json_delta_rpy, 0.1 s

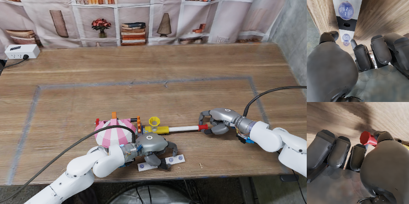R 475 -243 26, -3 51 -86, -100 -1 3, 17, tips -45 -150 231, -44 -176 231, -14 -138 140, 5 -143 133, 21 -150 124. L 349 -99 19, -24 -44 -87, 87 -49 0, 33, tips -67 147 221, -66 190 221, -32 150 130, -10 154 129, 2 168 110. Camera 34 -9 875, 57 -4 -82, -7 -100 0

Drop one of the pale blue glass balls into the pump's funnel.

{"right": {"grip": 0.00}, "left": {"rotation": {"roll": 0.1, "pitch": 0.1, "yaw": 0.0}, "grip": 0.06}}
